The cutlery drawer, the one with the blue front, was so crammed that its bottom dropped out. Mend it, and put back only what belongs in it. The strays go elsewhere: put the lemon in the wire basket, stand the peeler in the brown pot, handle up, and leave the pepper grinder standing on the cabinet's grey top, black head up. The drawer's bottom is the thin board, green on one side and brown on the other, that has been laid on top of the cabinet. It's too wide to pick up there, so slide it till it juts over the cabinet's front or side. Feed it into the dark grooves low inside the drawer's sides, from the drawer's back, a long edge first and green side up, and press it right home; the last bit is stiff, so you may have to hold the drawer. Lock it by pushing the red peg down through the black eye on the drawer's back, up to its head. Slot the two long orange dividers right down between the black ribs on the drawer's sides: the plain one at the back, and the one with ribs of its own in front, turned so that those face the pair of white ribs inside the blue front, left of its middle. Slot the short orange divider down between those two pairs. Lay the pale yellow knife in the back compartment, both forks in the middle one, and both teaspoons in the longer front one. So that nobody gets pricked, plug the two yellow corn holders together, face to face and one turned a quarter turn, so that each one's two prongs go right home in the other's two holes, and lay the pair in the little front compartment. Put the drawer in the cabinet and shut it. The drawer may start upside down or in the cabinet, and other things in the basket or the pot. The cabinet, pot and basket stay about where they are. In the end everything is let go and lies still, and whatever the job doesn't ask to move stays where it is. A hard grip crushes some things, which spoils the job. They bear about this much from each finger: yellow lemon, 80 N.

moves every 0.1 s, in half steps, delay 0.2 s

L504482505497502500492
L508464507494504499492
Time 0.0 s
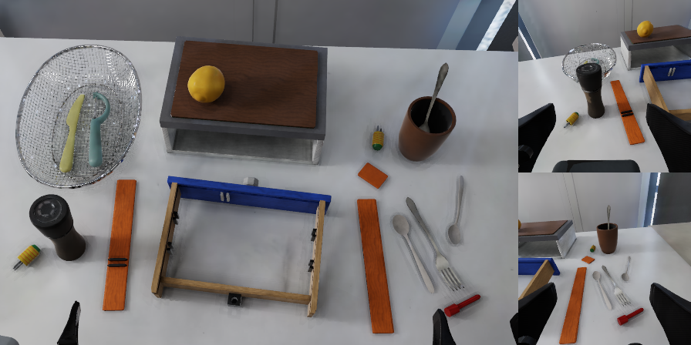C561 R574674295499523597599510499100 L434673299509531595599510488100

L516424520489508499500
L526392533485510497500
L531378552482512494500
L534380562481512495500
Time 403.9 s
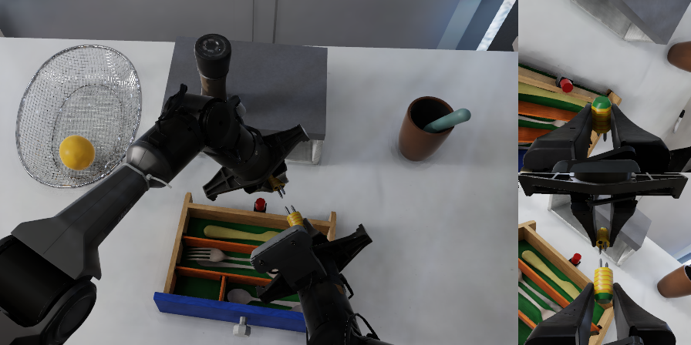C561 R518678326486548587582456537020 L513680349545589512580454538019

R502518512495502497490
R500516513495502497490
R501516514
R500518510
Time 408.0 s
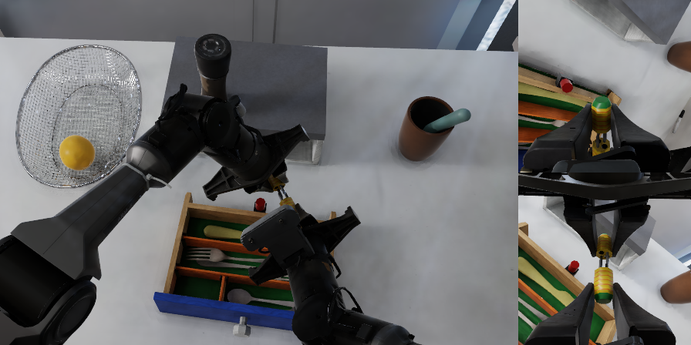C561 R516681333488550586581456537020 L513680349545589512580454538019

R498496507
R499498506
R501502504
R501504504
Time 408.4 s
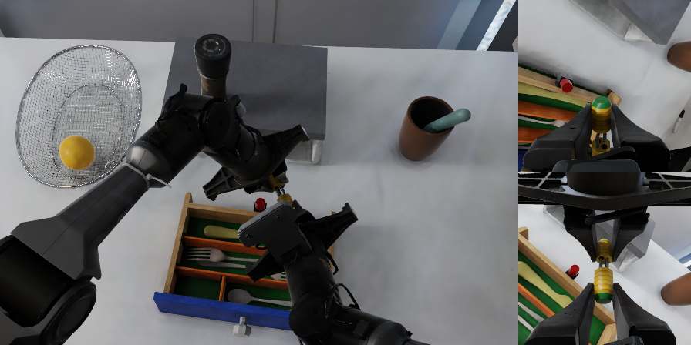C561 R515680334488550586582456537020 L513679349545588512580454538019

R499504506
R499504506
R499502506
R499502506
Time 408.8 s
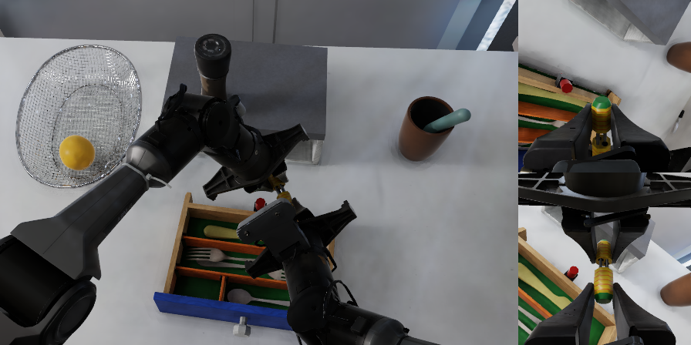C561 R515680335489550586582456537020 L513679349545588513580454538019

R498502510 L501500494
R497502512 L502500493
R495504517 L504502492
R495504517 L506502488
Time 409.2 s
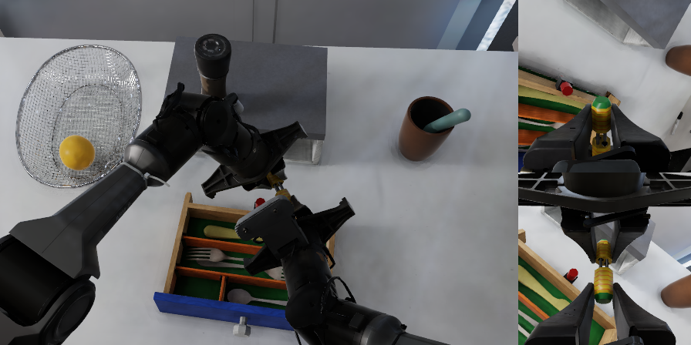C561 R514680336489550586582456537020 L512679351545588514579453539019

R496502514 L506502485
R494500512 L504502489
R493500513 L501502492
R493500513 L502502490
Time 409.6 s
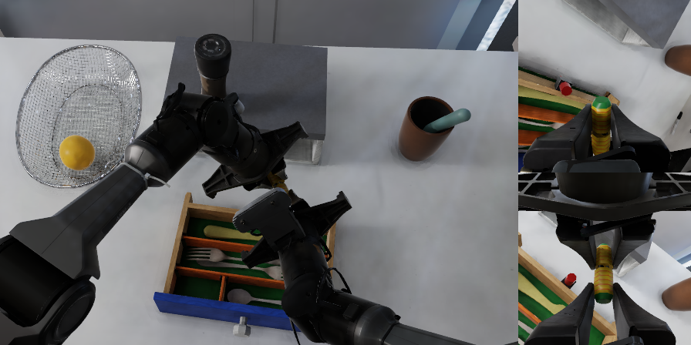C561 R514680339489550586582456536020 L512679350545588514580453538019

R493500513 L502504490
R494500515 L504504489
R496500514 L507504487
R500500500 L509504482
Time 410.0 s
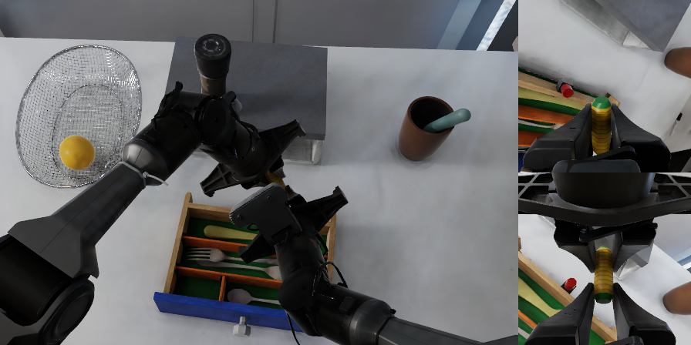C561 R512680341489550586582456537020 L511679351545588515579453539019

R500500500 L512504480
L512504480
L512504480
R500500503 L514504479
R498500504 L512504477
R498500510 L514504473
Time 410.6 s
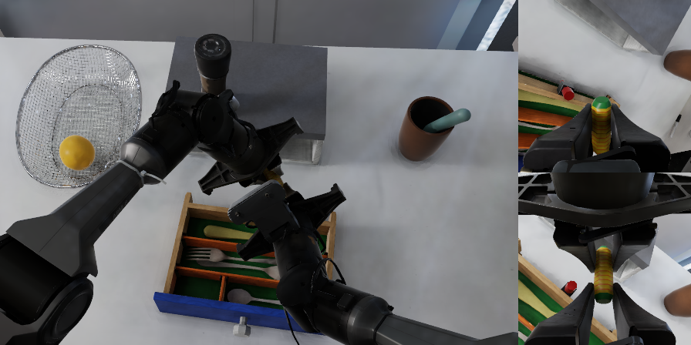C561 R512680341489550586582456537020 L511679352545588515579453539019

R494500515 L516504469
R494500518 L519504467
R493498521 L521502462494504502490
R494498518 L523502458493506501490
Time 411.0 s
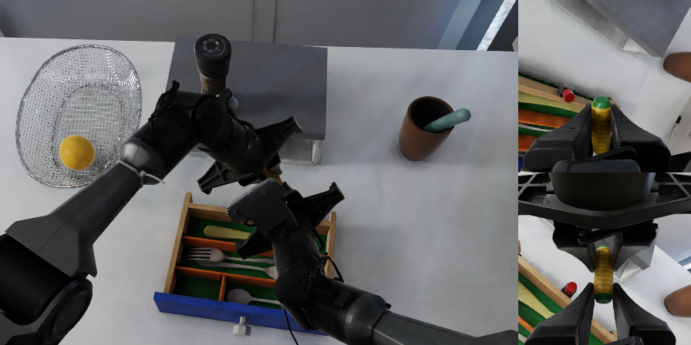C561 R511681342489551586582456537020 L510679353545588517579452539019

R494498515 L526502453491506502490
R496498511 L527504450490508500490
R498498510 L528504449489508499490
R498498510 L530504448489510499490
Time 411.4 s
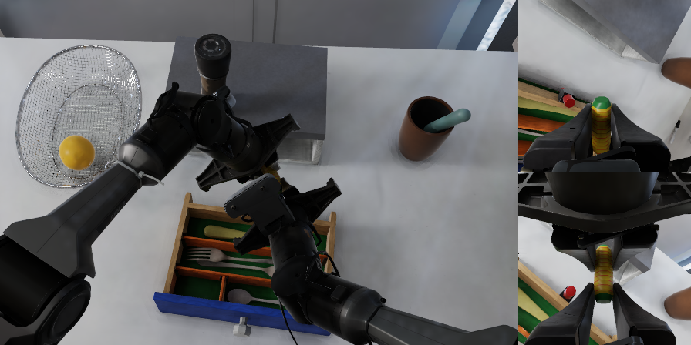C561 R511681344489551586582455537020 L509679354544588520579452539019

R498498510 L530504448487510500490
R499498508 L530504448487510500490
R499498508 L530504448487510500490
R499498508 L530504448487510500490
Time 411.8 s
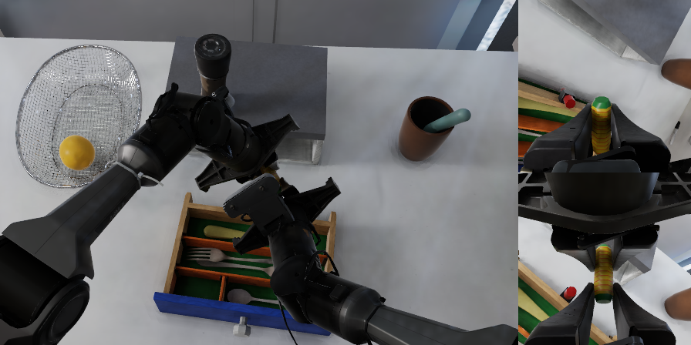C561 R511681344489551586581455537020 L509679354544588521578452539019

R499498508 L531504447487510500490
R499498506 L528504452487508500490
R500498503 L526502456489508499490
R501500502 L521502465492506499490
R500500500 L516500475494504499490
L512500483496504501490
L505498491497502500490
L505498493
L503498495500500500490
R500500500500500500515 L503498495
R500500500500500500515 L504500492
R500500500500500500512 L504500492
L502500493
L502502496
L499502496
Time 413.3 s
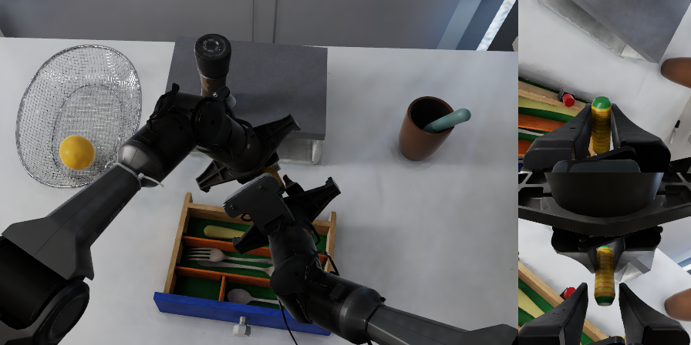C561 R511681344489551586581455537033 L510678354544587521578451539019

L499502496
R501494489 L500502497
R502490480 L500502497
R504474463 L499502496
R509460447501498502500 L499502496
R511442450505490503500 L500502497
R513432462511484507500 L500502497
R510420474515474509500 L499502496
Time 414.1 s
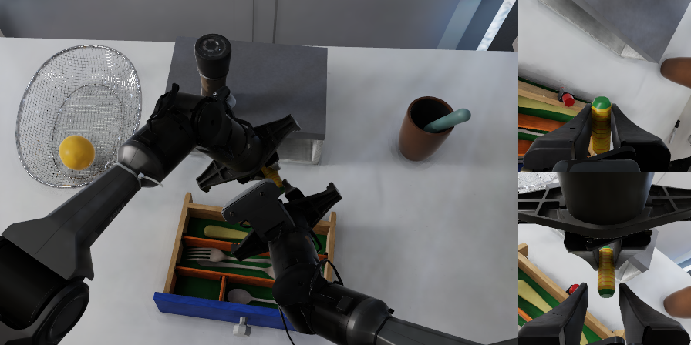C561 R510676339487550586582457538033 L510678354544587521578451538019

R507414479518466509500 L499502496
R506438488515474506500 L499504496
R508440478515470503500 L500502497
R513436469517466502500 L500502497
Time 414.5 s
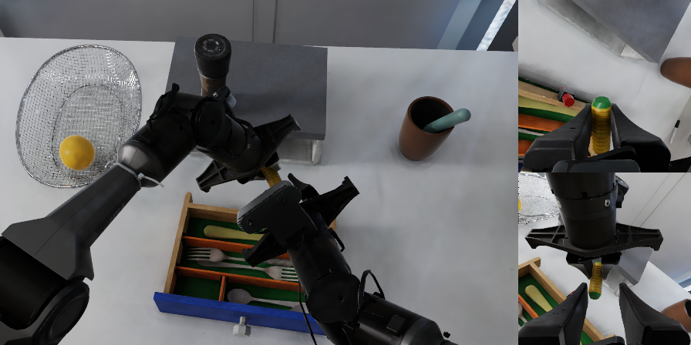C561 R511664336473542587579458545033 L510678354544587521578451538019

R513450472513472500500 L500502497
R519454459512470496500 L498504491498506501490
R526458446512466493500 L496506488500512503490
R522470454509474492500 L496506488500512503490
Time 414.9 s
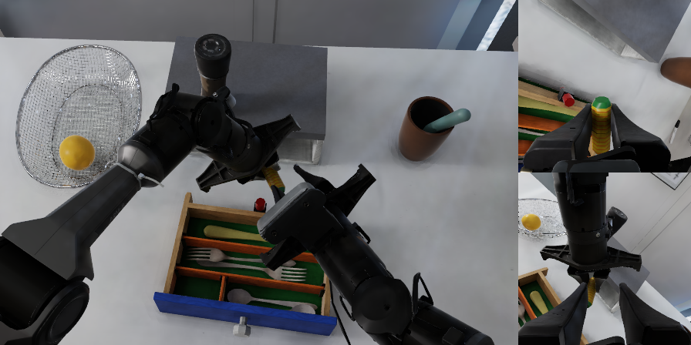C561 R513654332458534584571455554033 L510678354544587521579451538019

R529482446510474484500 L489508483501520504490
R538492436511472478500 L484508477505528506490
R535496441508476481500 L487508477505528506490
R531504447503476485500 L482510478505532506490
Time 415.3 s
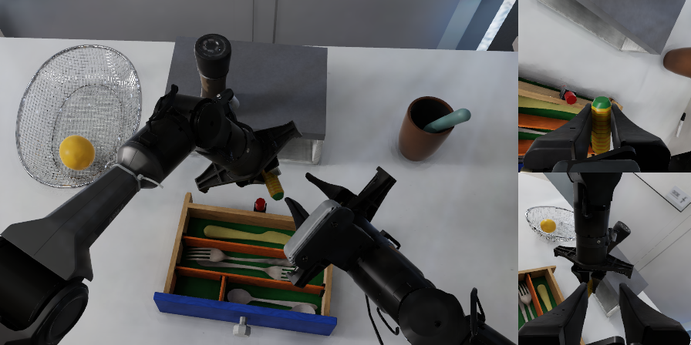C561 R517649325447532579560448561033 L510679352545588518582452531019

R526510459497486484500 L486506486502522506490
R538520449494486474500 L482508481502528506490
R532518459495492478500 L485506484501520504490
R540524470488498476500 L481508479505528506490
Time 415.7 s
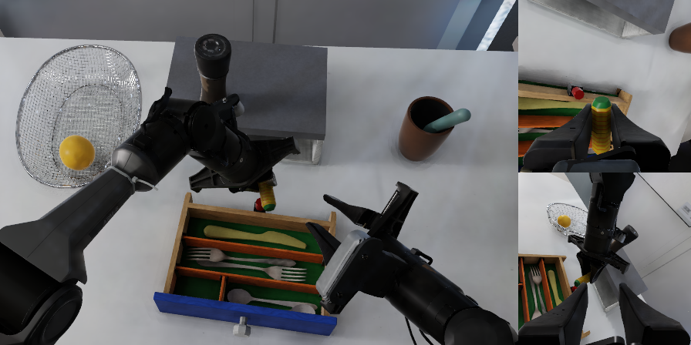C561 R523649318440534572547442567033 L508680348545588513587454515019

R544528478481500477500 L479510473506536508490
R549524494474508477500 L477512468506544508490
R549512510470512478500 L475514466508546509490
R554506523469520481500 L475514466508548509490
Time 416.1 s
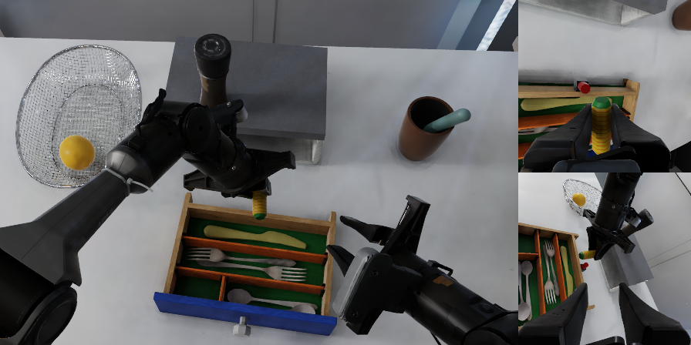C561 R529653313445549567536441572033 L506681344544589508590456499019

R558510531467524481500 L475514466508548509490
R565514530467530481500 L474512467508548509490
R569514529469532481500 L474512467508548509490
R573510524473534483500 L472514466508548509490
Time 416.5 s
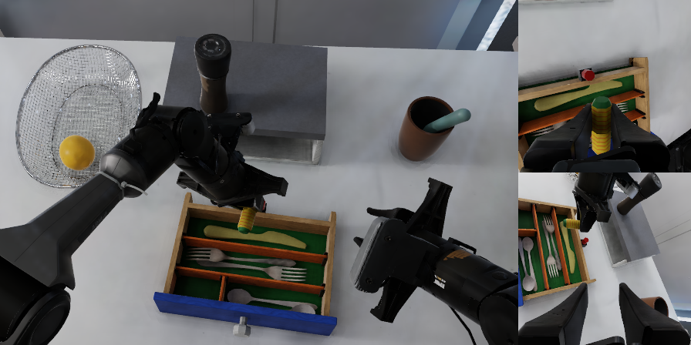C561 R538653317459566563538450578033 L504682339542591501587460472019

R572504522476534483500 L471514467506548511490
R555502515483528488500 L470516465507548512490
R540502509488520492500 L470516465507548512490
R519502505493510498500 L471516464507548512490
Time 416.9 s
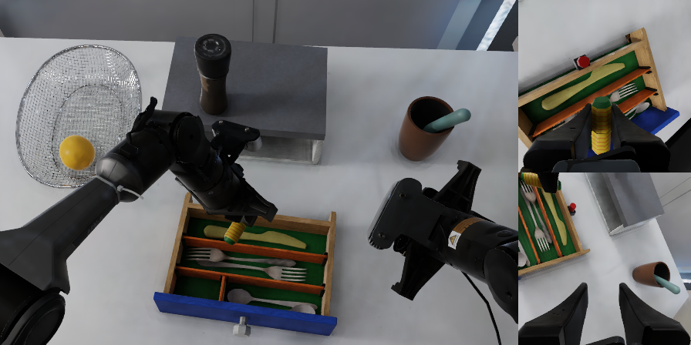C561 R550654321478578558548457577033 L501684334539592495578464448019

R507502502497504500500 L471514464509548511490
L473514463509550511490
L474514462507550512490
L474516462507550512490
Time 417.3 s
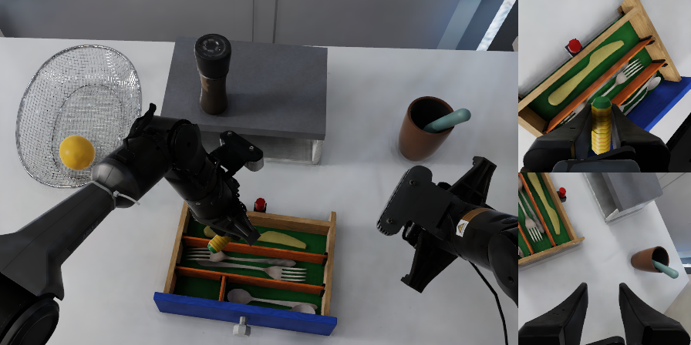C561 R554654322484581556551458575033 L497685329533594491563471428019

L474516462507550512490
L474516462507552512490
L474514462507552512490
L474514462507550512490
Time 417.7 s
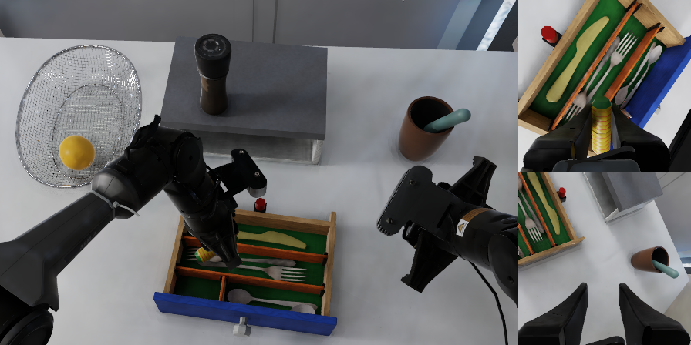C561 R554654322484581556551458575033 L493687323526596488543478412019

L474514462506550511490
L474516462506550511490
L474516464507550512490
L475518469506546513490
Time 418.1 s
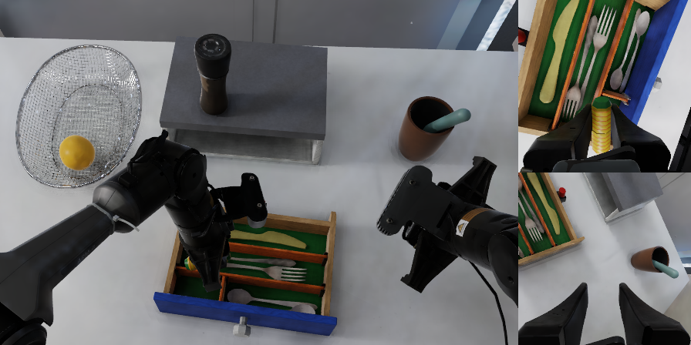C561 R554654322484581556551458575033 L490688318518597487518483403019

L477520472504540512490
L481524479500530513490
L485528484497522512490
L490532490493514513490
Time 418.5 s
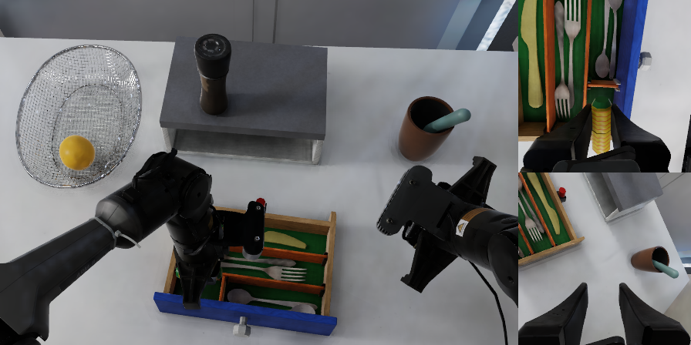C561 R554654322484581556551458575033 L487691313510599486495486401019

L489538493490508513490
L491534495489504512490
L492528496490502510490
L495522497492502509490
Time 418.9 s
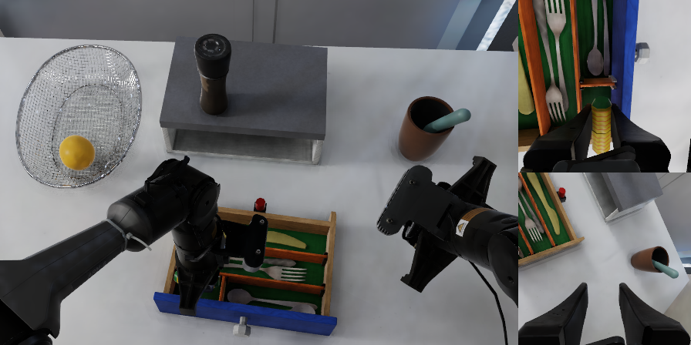C561 R554654322484581556551458575033 L486695311504598483489484402019

L495522497492502509490
L493520498495502509490
L493518498495502509490
L493518498495500509490
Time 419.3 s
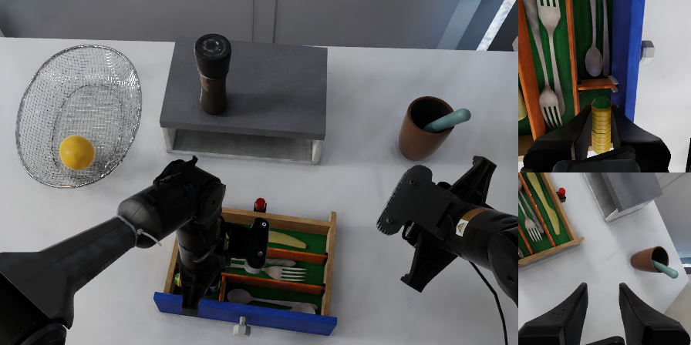C561 R554654322484581556551458575033 L486698311502598480489480403019

L495514497495500507490
L495510497497500505490
L495506497
L495506497
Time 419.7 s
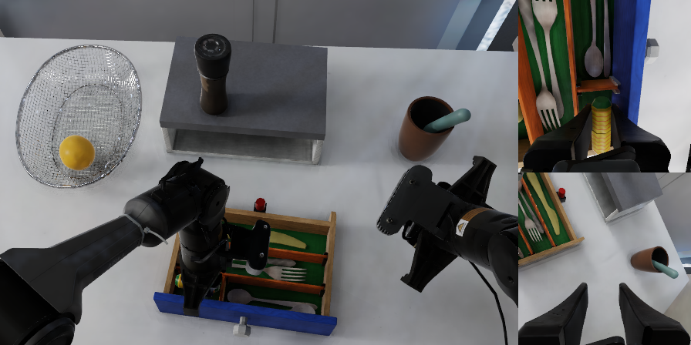C561 R554654322484581556551458575033 L485699311500598479488479403019

L495506497
L495506497
L495506497
L496504498
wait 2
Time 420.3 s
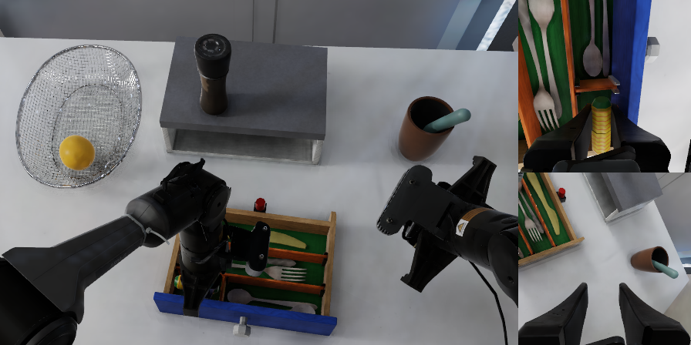C561 R554654322484581556551458575033 L485700311499598478489478403019

hold
L498502501
L498506501
R497506500497506503491 L498512501498500501490
R493514498495512504491 L498516501496498501490
R485530497491526508495 L498520501
R481542495486536508500 L500520503
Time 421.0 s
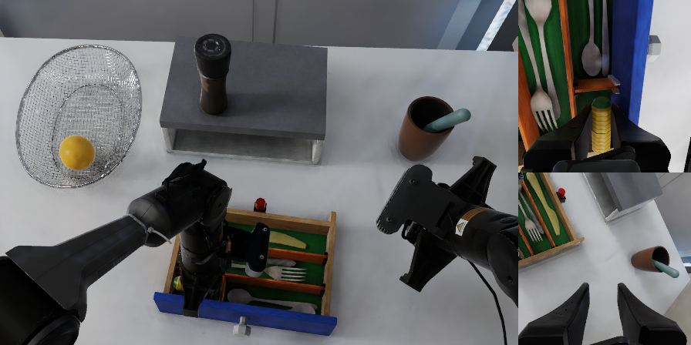C561 R553655322484581556553459574028 L485701311497597477489477403019

R479550496483544511500 L501520504
R478552495484546513500 L501522504
R479552493484548513500 L500520503
R479552493484548513500 L500518500
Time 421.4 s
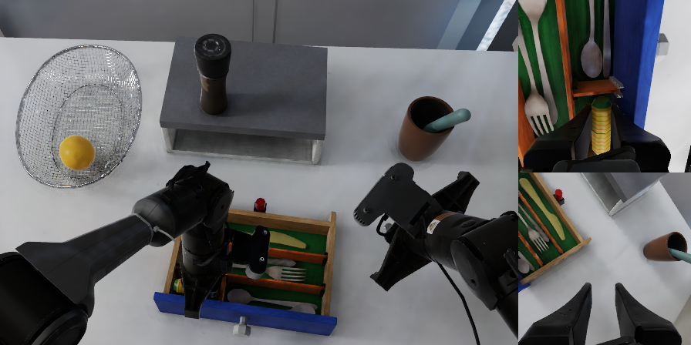C561 R548661321489585552569468565025 L485704311496597476489475404019

R478552495484548513500 L500512500
R478552492483546511500 L500508500
R478552492483546511500 L499506498500500497514
R480552491483546511500 L499506498500500497507
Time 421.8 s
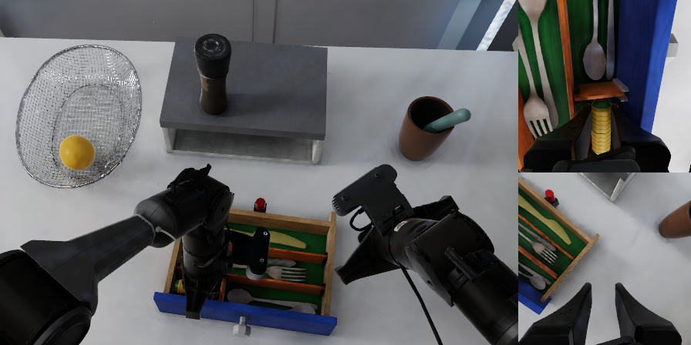C561 R543670320496589546586480547025 L485705311496597476490476404019

R480552491483546511500 L499506498
R478550492483546511500 L498504501
R477548493483546511500 L500490503503500495500
R474546493483546514500 L501476504508500491500
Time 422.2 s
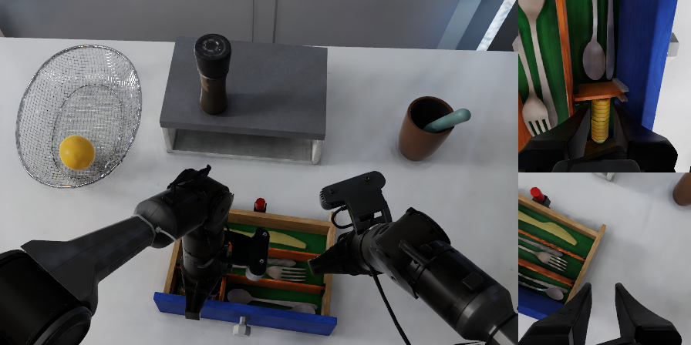C561 R538679319500593538596489525025 L485706311496597476489476404026

R472542494484544515500 L501448507513498484500
R472540494486542514500 L502426512519496479500
R478524498490530510500 L500438510516496482500
R483514501495522509500 L499446511517490483500
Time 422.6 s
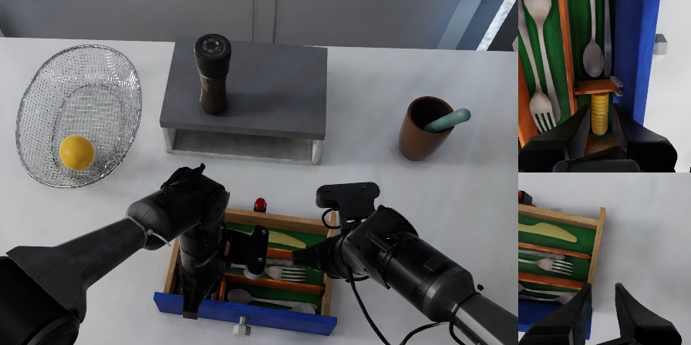C561 R535688318504596528600496500025 L485701311500598480488480403026

R486508501496516508500 L496452514516482485500
R488504502498512504500 L494464515514472486500
R493500503500506503500 L491474518513462487500
R495496504 L490488516508454491500
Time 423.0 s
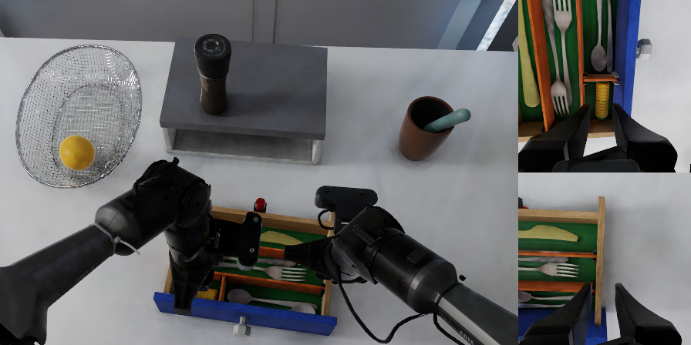C561 R532691317503597523599500488025 L484691312508599489491490401026

R495494504 L488496517507450492500
R497494503 L488500517507448492500
R497494503 L488502520507448492500
R497494503 L488502520508448494500
